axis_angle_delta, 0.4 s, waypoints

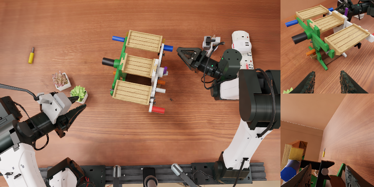R 422 -130 103, 57 82 -12, 16 -24 -96, 37. L 203 196 237, 57 -71 -41, -78 -62 -2, 27. Camera 27 19 880, 30 0 -95, -3 -100 -1

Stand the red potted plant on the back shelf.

right position: 1.5 -4.6 -0.1; rotation: -0.76 -0.35 -0.54 33.4
left position: 0.0 0.0 0.0; rotation: -0.24 0.74 0.63 0.1; gripper: 2.7
